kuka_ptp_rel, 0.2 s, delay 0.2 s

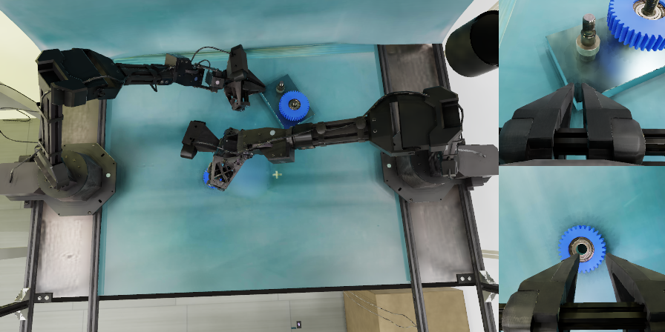R joints -3 30 -5 4 41 15, 14 88 75, -2 40 -92, 94 -31 -16, 26. L joints 36 34 15 64 -31 -43, 253 -46 38, 5 -86 -50, -100 -6 0, 6. Camera -158 9 884, 20 -1 -98, -4 -100 0

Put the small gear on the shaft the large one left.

R: PTP_REL {A1 0.03, A2 0.00, A3 -0.02, A4 -0.02, A5 0.02, A6 0.05}
R: GRIP(25.5)
L: PTP_REL {A1 0.00, A2 -0.05, A3 0.01, A4 0.08, A5 0.02, A6 -0.09}
L: GRIP(4.5)
